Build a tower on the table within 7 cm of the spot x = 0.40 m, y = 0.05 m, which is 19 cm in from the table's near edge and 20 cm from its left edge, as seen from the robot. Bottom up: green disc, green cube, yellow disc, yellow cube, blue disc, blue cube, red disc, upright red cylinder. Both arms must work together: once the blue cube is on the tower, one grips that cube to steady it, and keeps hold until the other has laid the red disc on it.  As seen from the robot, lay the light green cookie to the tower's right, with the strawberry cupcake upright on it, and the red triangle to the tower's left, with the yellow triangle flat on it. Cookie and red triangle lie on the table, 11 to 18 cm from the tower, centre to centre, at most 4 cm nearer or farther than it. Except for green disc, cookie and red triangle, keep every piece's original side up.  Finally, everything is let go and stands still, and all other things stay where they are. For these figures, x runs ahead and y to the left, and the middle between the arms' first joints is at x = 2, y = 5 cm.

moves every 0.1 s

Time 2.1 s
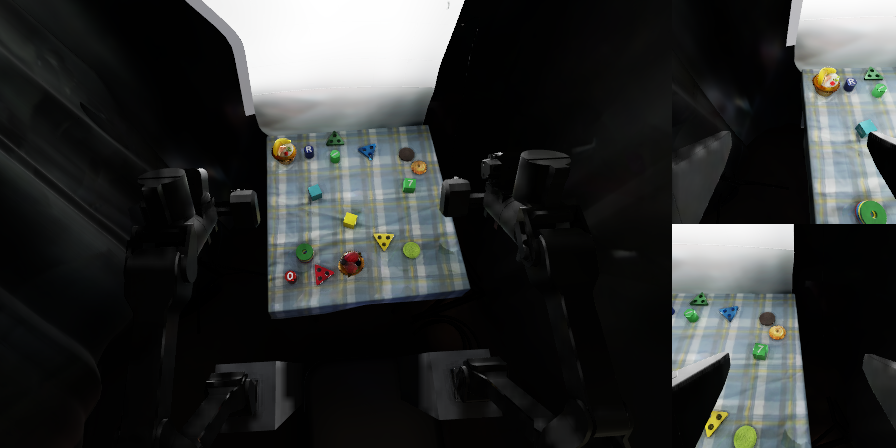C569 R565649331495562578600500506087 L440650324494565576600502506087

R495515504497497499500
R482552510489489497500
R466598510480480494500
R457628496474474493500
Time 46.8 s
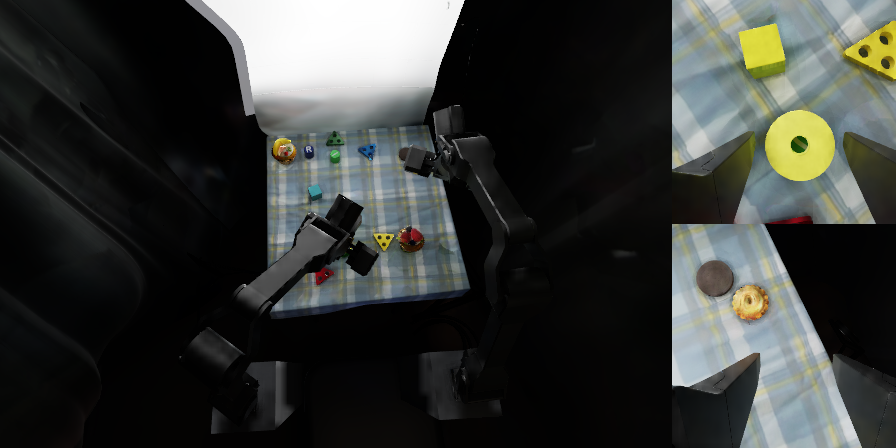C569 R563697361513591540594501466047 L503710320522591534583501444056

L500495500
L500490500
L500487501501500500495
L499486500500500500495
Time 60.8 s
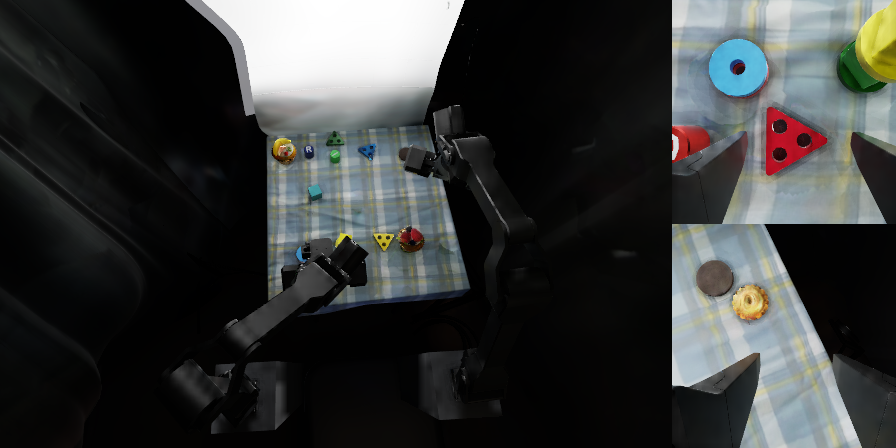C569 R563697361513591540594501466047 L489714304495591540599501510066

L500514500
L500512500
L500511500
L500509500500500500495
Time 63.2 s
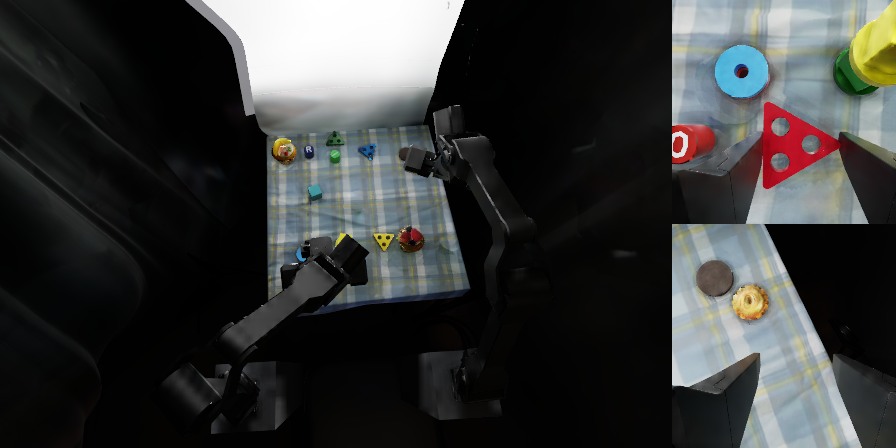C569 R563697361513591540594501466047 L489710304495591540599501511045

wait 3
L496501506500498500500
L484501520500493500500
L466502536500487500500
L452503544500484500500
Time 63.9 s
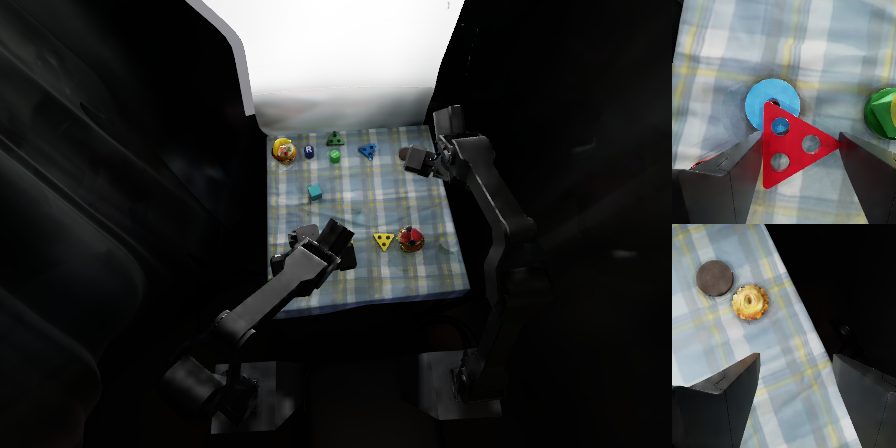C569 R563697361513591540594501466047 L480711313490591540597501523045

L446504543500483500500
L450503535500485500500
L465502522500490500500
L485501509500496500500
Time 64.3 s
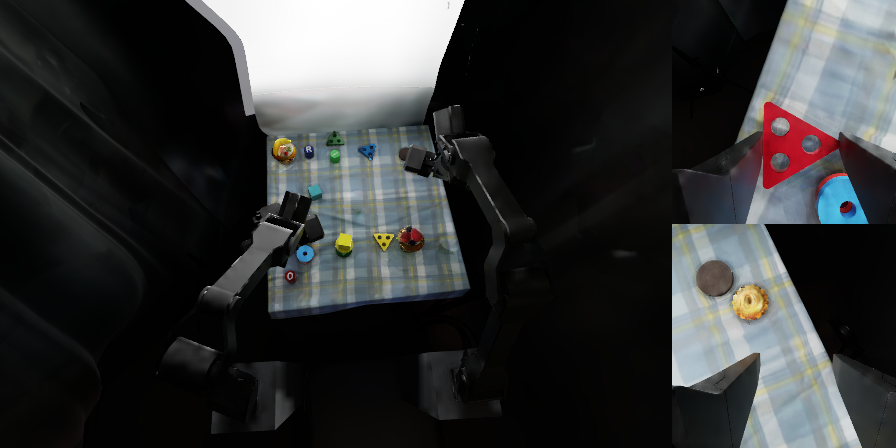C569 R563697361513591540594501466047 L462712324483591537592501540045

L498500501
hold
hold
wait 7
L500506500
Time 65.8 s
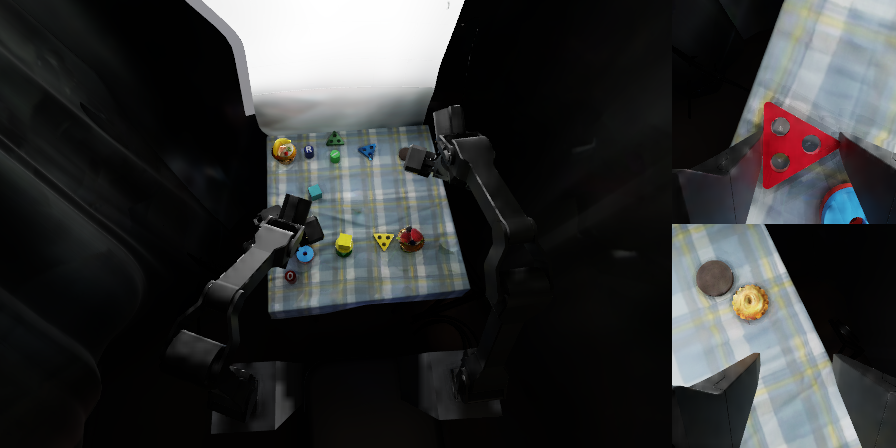C569 R563697361513591540594501466047 L462716324483591537592501540045

L500506500
L500506500
L500507500
L500506500
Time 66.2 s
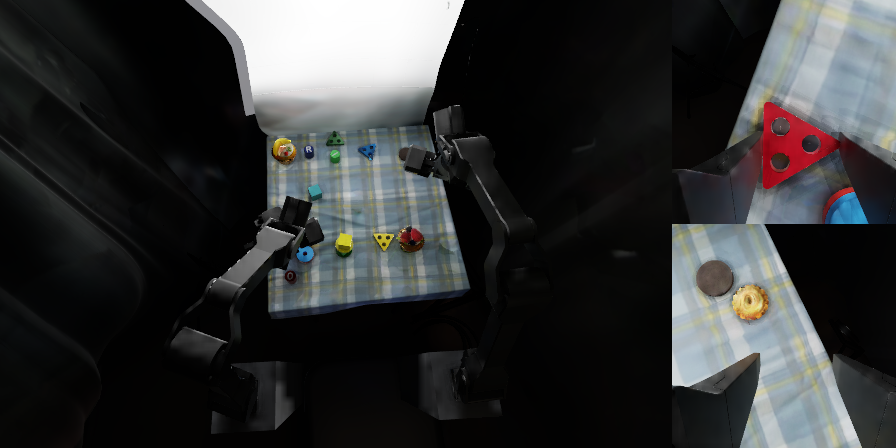C569 R563697361513591540594501466047 L462719324483591537592501540045

L500504500
L501503500
L500503500500500500515
L501502500500500500515
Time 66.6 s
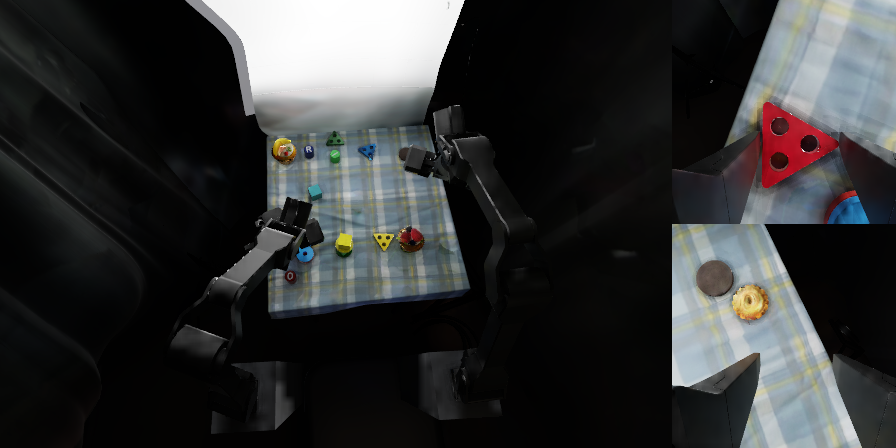C569 R563697361513591540594501466047 L462720324483591537592501540056

L500501500500500500510
L500500500
L500494500
L501488500
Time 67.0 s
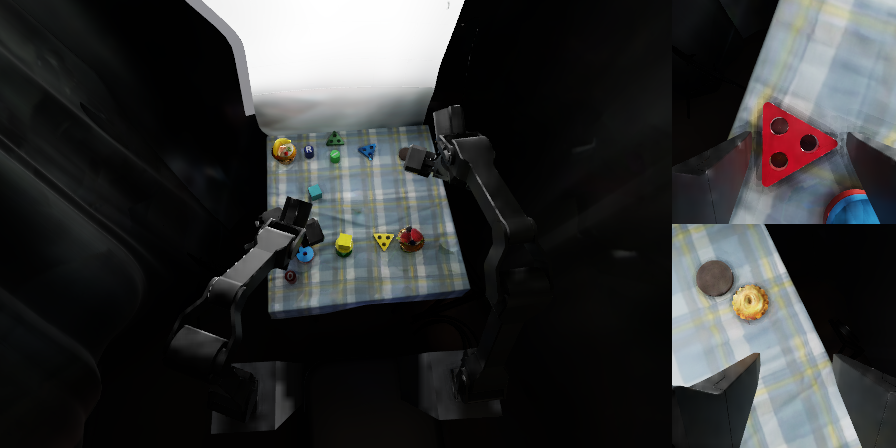C569 R563697361513591540594501466047 L462719324483591537592501540060

L500486500
L500486500
L500491499
L500497500
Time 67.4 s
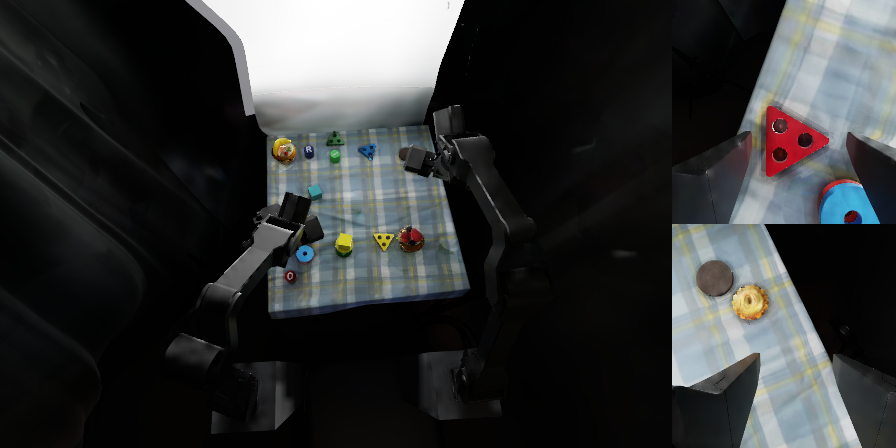C569 R563697361513591540594501466047 L462714324483591537592501540060

hold
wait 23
L515496492500508500500
L542488475500524501500
L548486469500529501500
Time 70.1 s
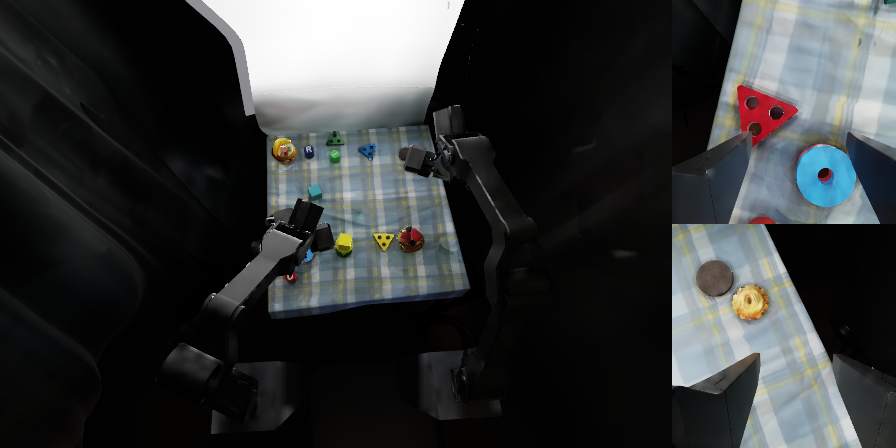C569 R563697361513591540594501466047 L473711319490591540598501521060

L526492481500516500500
L505498496500503500500
hold
hold
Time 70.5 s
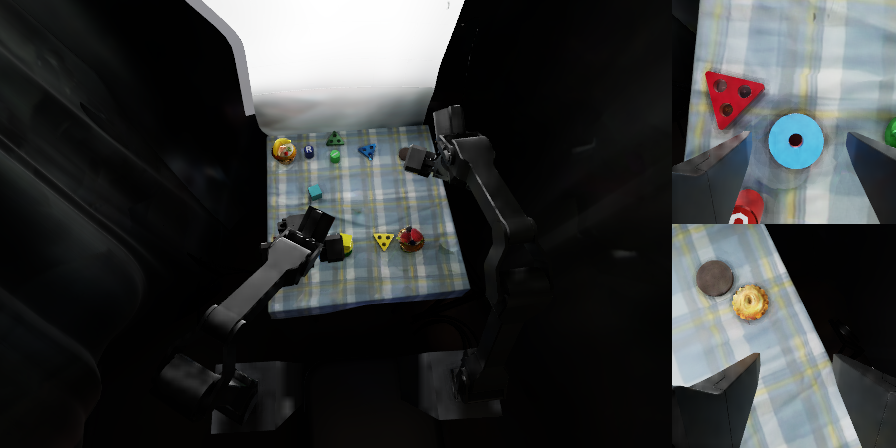C569 R563697361513591540594501466047 L477710317494591540599501513060

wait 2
L500506501
L499512500
L499515500
L500509500
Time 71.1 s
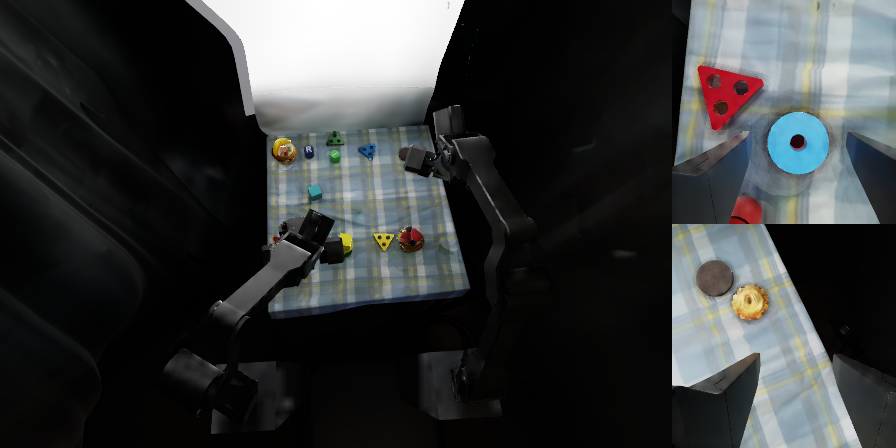C569 R563697361513591540594501466047 L476714317494591540599501513060

L501506500
L500506500
L499507500500500500495
L501506500500500500495
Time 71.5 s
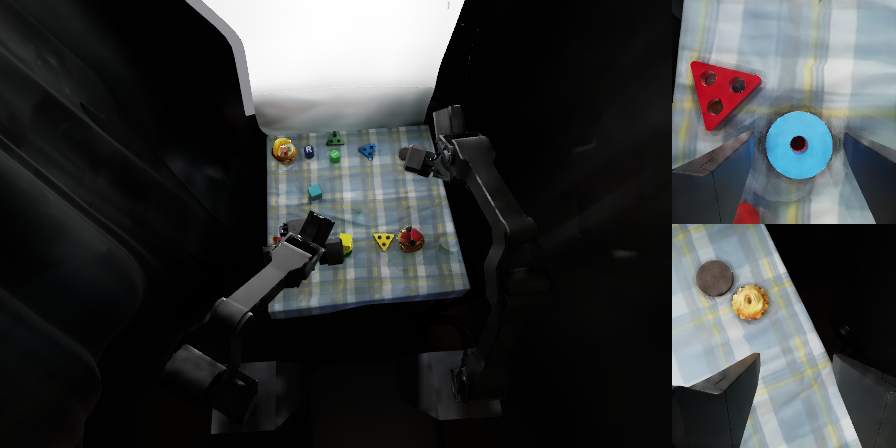C569 R563697361513591540594501466047 L476717317494591540599501513054

L500504500500500500494
L500502501
L500502500500500500495
L500501500500500500490
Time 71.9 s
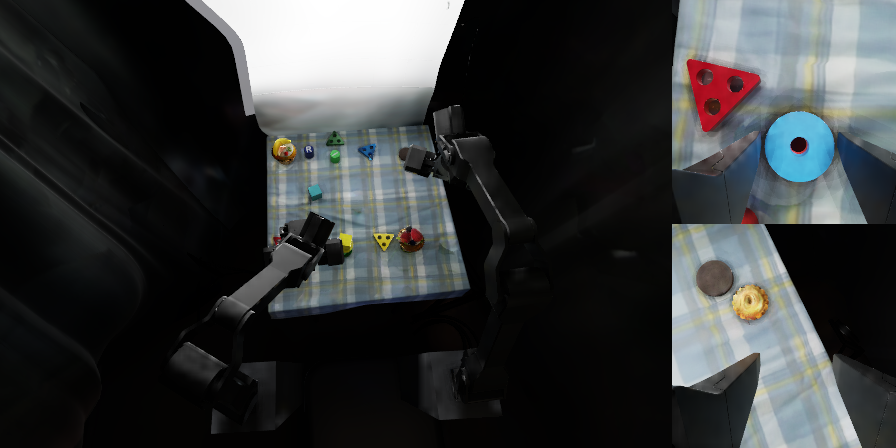C569 R563697361513591540594501466047 L476718317494591540599501513045

L500501500500500500490
L500500500500500500490
L500500500500500500495
L500499500500500500495
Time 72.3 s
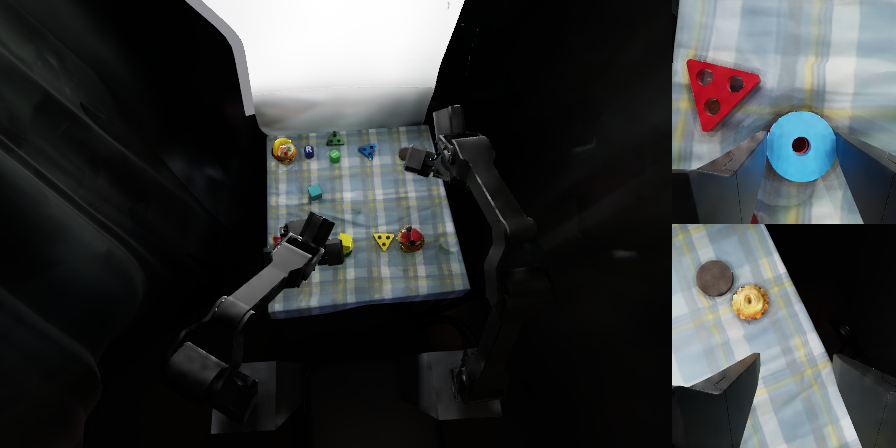C569 R563697361513591540594501466047 L476718317494591540599501513040

L500497500500500500495
L500495500500500500505
L500490500
L500486500
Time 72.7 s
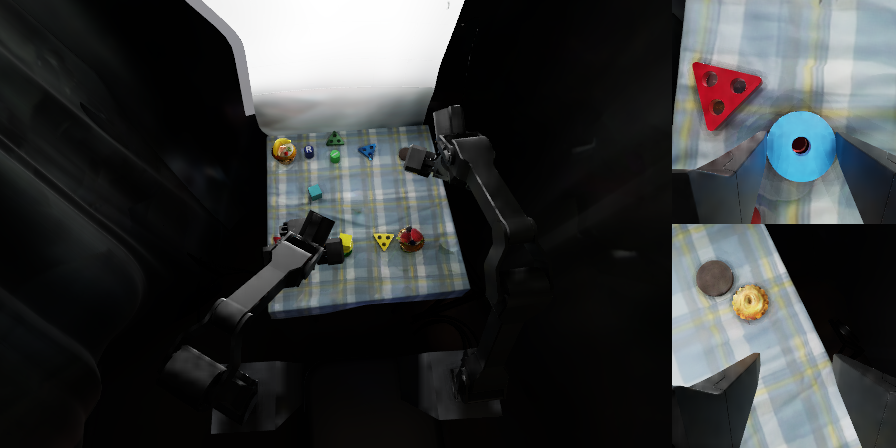C569 R563697361513591540594501466047 L476715317493591540599501513040

L500485500
L499485500
L500485499
L499485499
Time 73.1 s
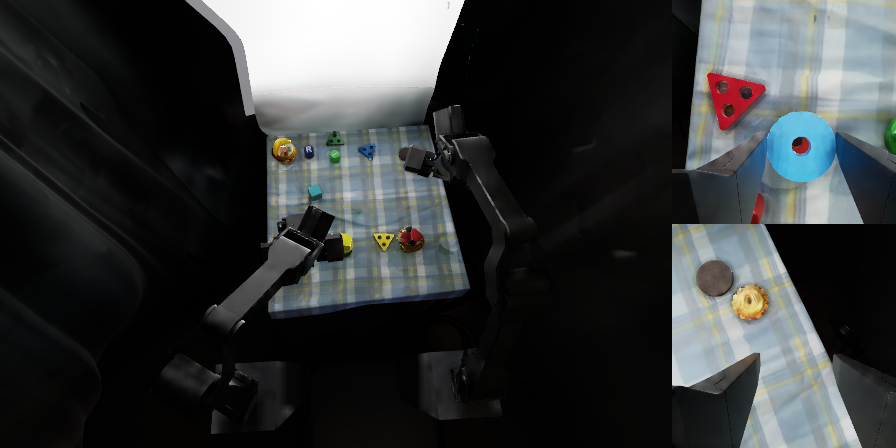C569 R563697361513591540594501466047 L476709317493591540599501513040

L499485500
L500490500
L500495500
hold
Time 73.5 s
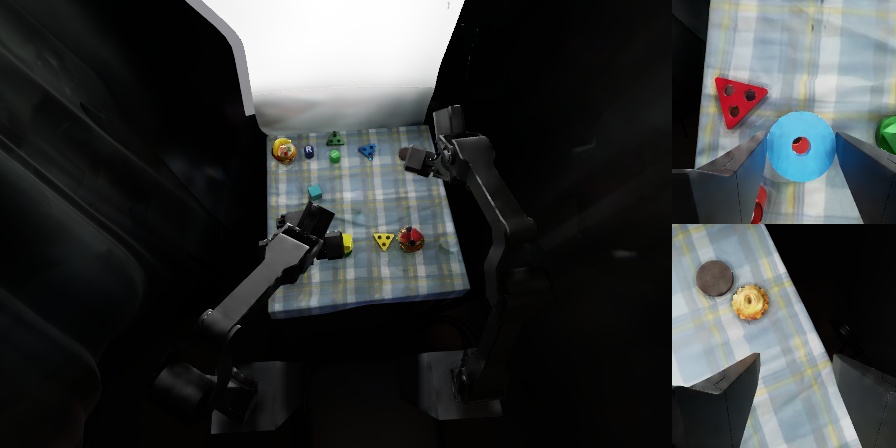C569 R563697361513591540594501466047 L476706317493591540599501513040

hold
hold
L504498501500503500500
L514493503500511500500
L525488505499520500500
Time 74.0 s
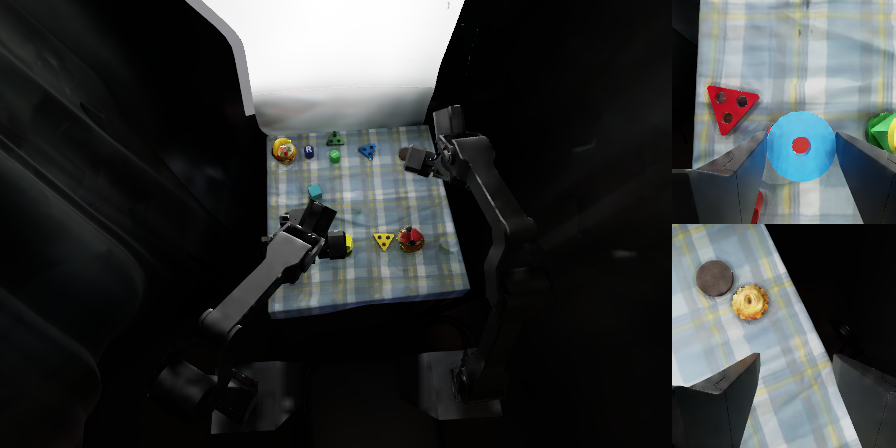C569 R563697361513591540594501466047 L480704318497591541600501504040

L535484505499528500500
L541480505499532501500
L541480503500533501500
L538480501502531500500
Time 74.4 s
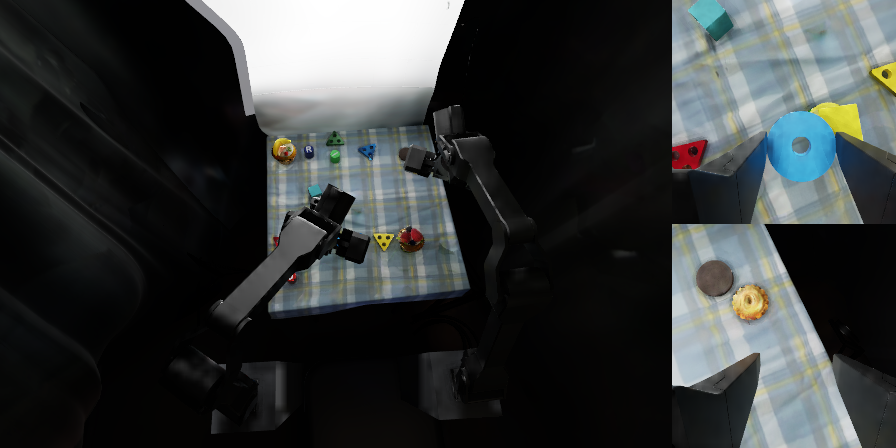C569 R563697361513591540594501466047 L496696321515592537592501461040

L531484499502525500500
L519490499501516500500
L508496500500506500500
hold
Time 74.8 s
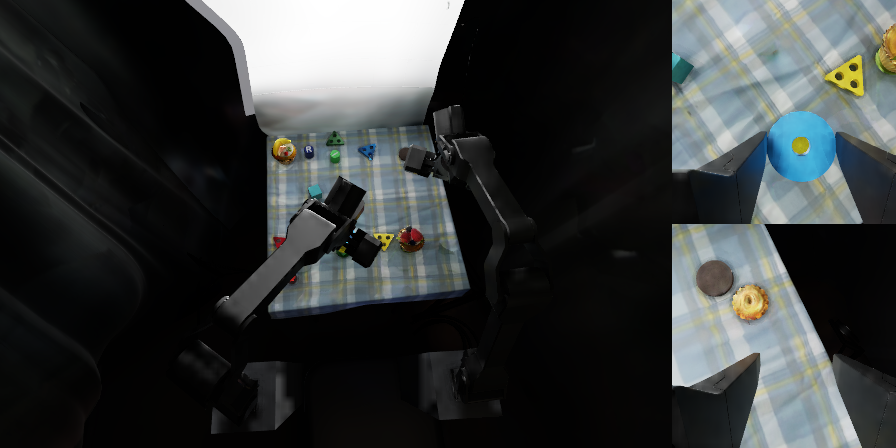C569 R563697361513591540594501466047 L503692321522591535583501444040

hold
hold
hold
L500506500
L500510500
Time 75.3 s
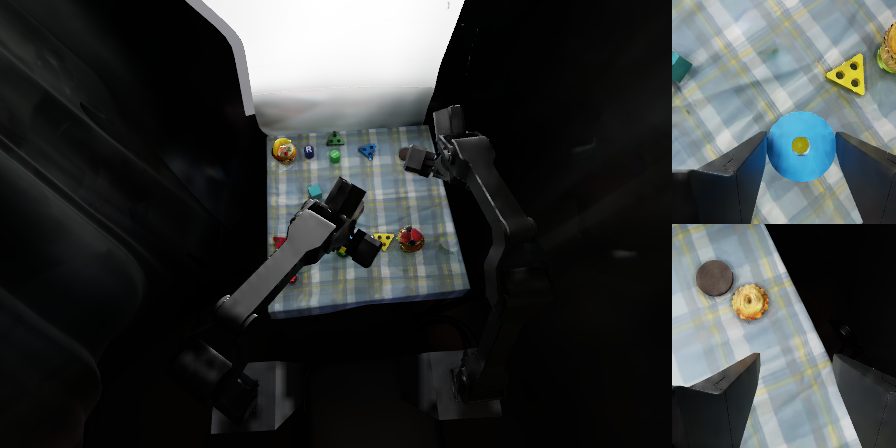C569 R563697361513591540594501466047 L503694321522591534583501444040

L500512500
L501510500
L501507500
L500506500
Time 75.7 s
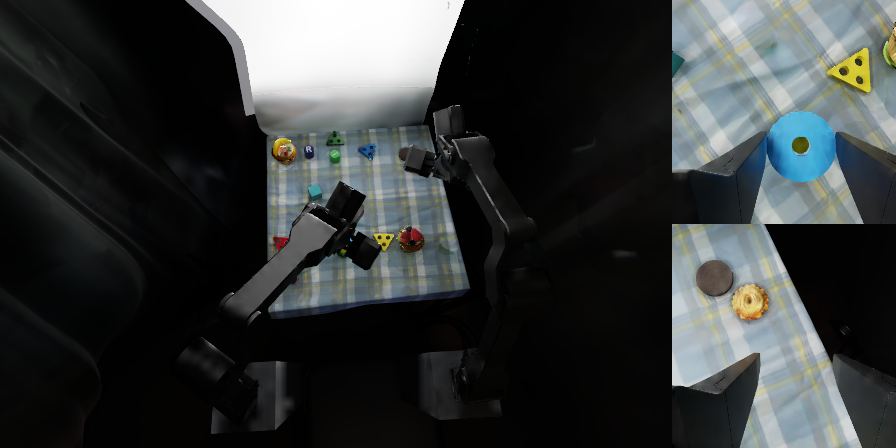C569 R563697361513591540594501466047 L503697321522591534583501444040

L500506500
L500504500
L499504500
L500505500
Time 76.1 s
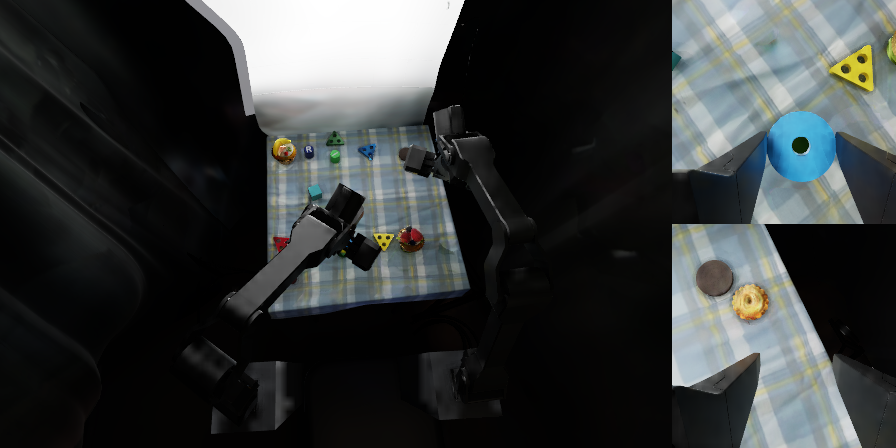C569 R563697361513591540594501466047 L503699320522591534583501444040

L500505500
L500503500
L500501500500500500516
L500500501500500500516
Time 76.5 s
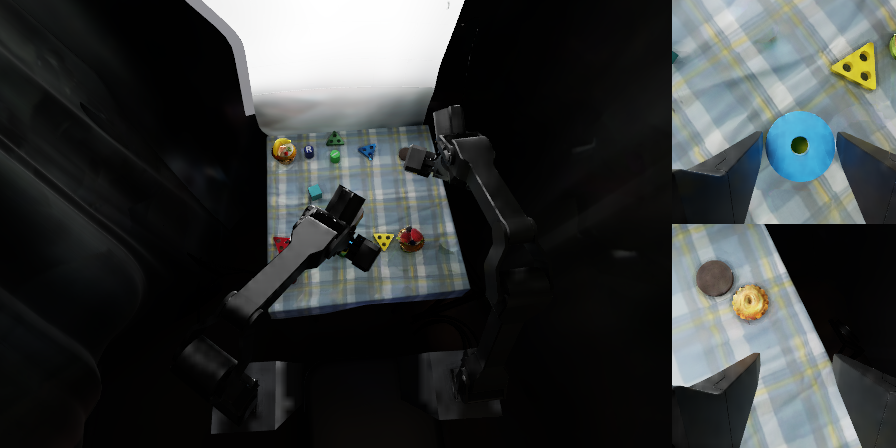C569 R563697361513591540594501466047 L503700320522591534583501444052

L501499501501500500510
hold
L499495500
L500490500
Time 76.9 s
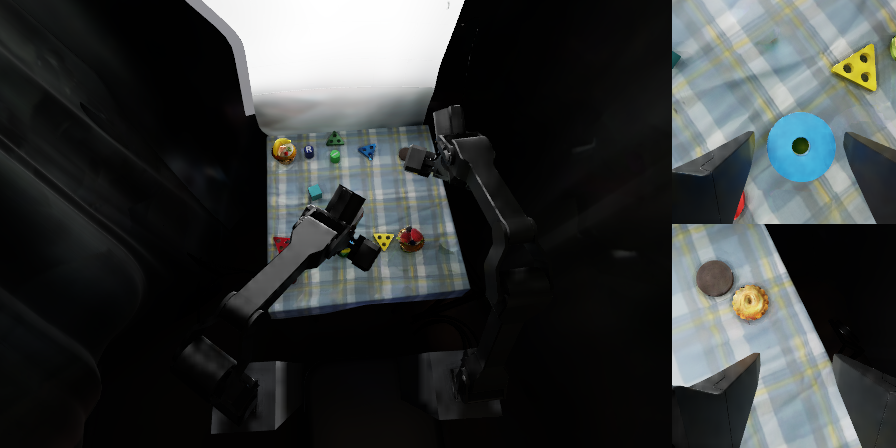C569 R563697361513591540594501466047 L503699321522591535583501444056

L500487500500500500509
L500486500500500500509
L501492499500501500505
L501497500
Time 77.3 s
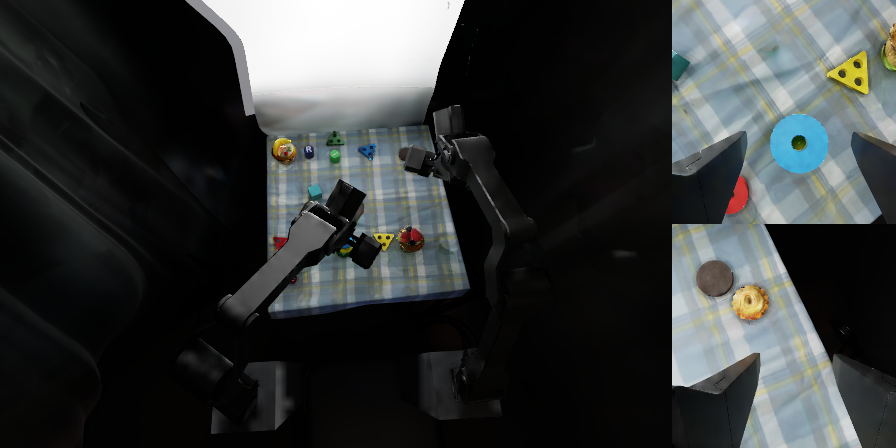C569 R563697361513591540594501466047 L503695321522591535583501444066

hold
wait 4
L502500500500501500500
L505503501499505501500
L511505502499511502500
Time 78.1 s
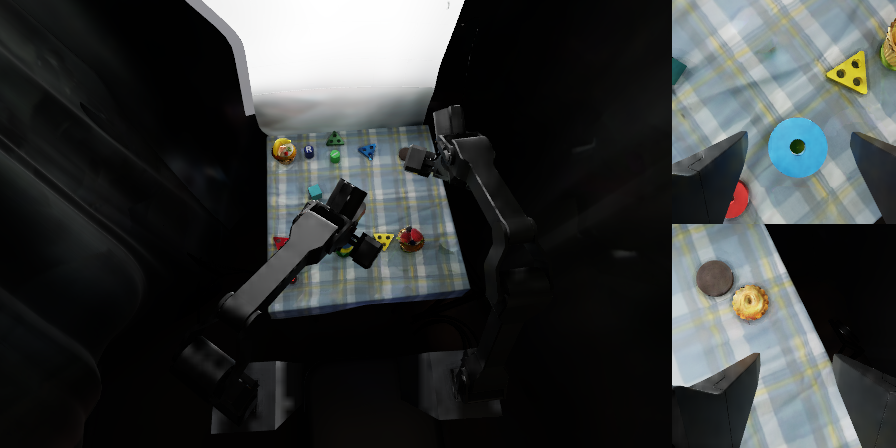C569 R563697361513591540594501466047 L504696321523591533581502441065

L517508503499518503500
L521510503499522503500
L524512504499525503500
L526514504499527502500
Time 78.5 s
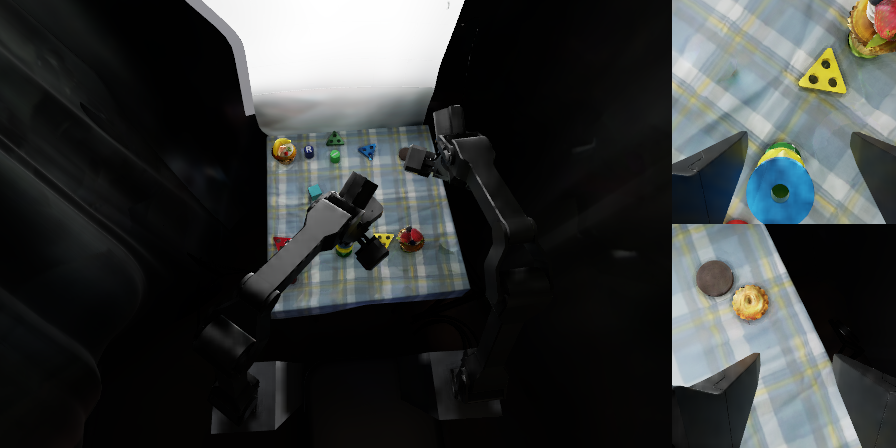C569 R563697361513591540594501466047 L513700323529593523558502419065

L527515503500529501500
L526517502500529500500
L524517502500528500500
L523516500501526499500
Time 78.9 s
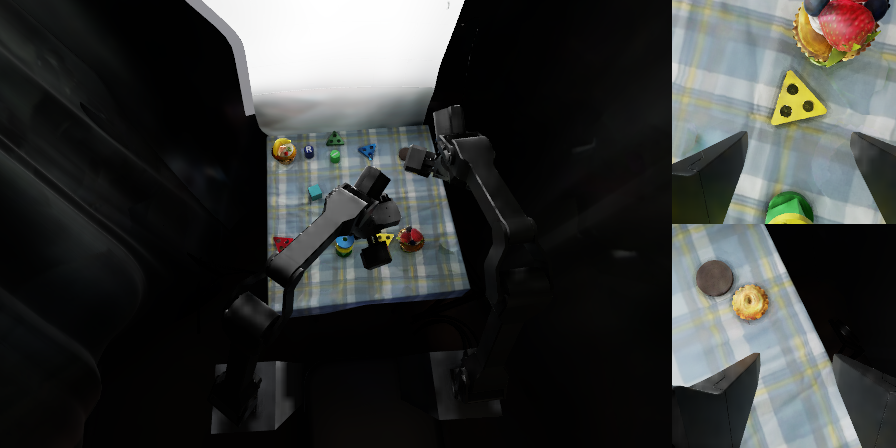C569 R563697361513591540594501466047 L523707324536593510523501403065

L521515500501523498500
L517512500501519498500
L512510499501514498500
L507505500501508499500
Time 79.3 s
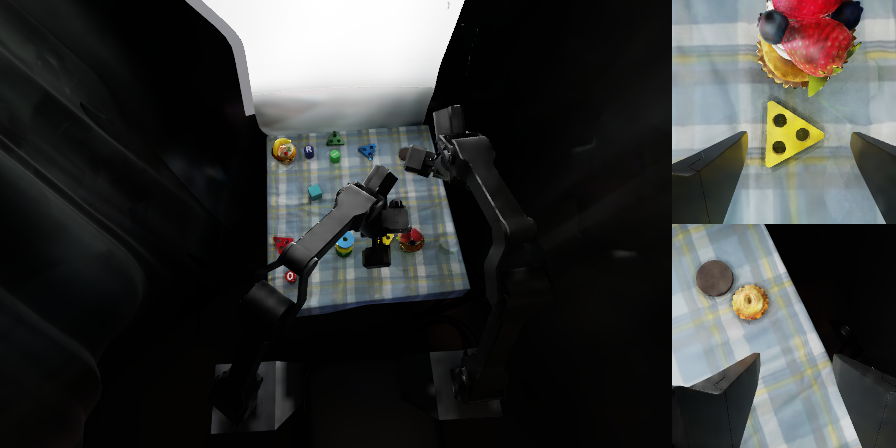C569 R563697361513591540594501466047 L529712324540592501499502400065

L503502500500503500500
hold
hold
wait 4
L501506500
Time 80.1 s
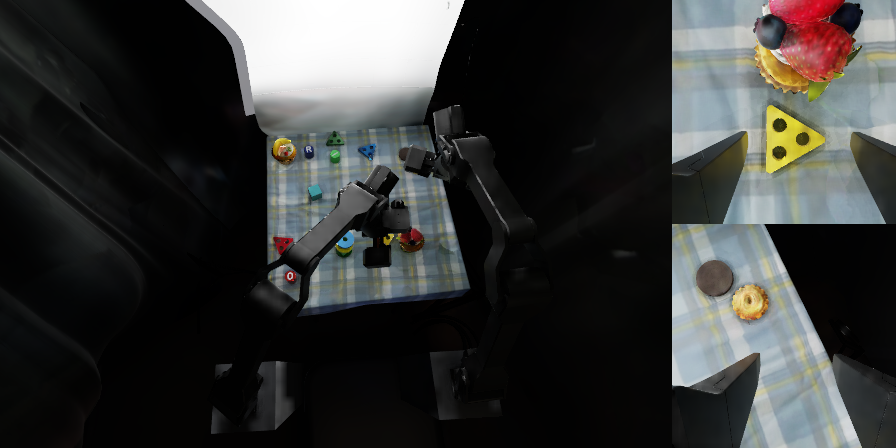C569 R563697361513591540594501466047 L529713324540592501498502400065

L501512500
L501514499
L501512500
L501509500
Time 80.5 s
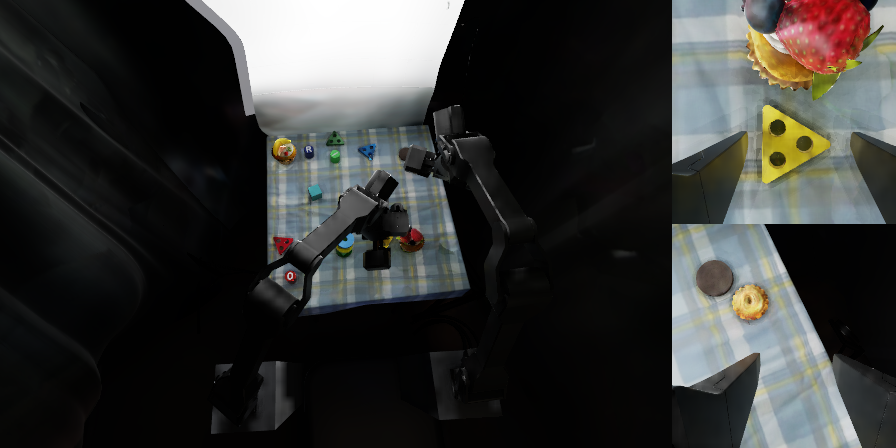C569 R563697361513591540594501466047 L530717323540592500497502400065

L500507500500500499495
L500506500500501500495
L500505500500500500491
L500503501
